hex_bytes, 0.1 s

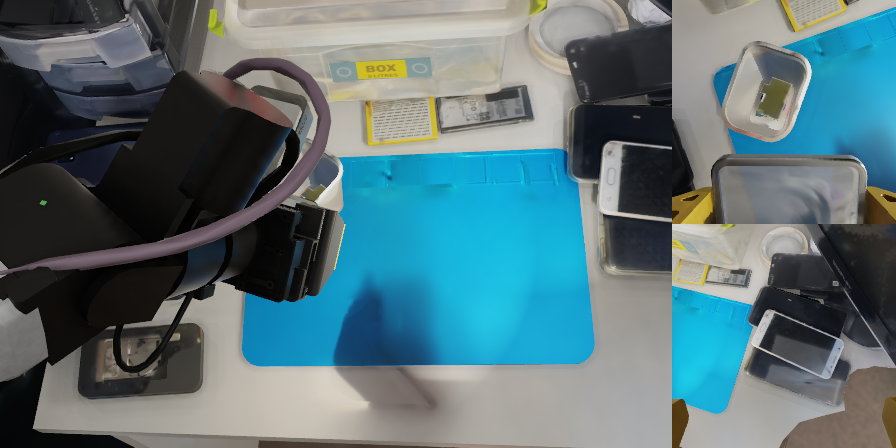R 228 450 253, -21 77 60, 96 6 26, 94. L -125 566 268, 18 86 48, 94 -1 -35, 65. Camera 702, -12 90 42, 99 13 0

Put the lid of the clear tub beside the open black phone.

7DC7A283B83A81C7CF0007A880E7DA81C7E77D559F
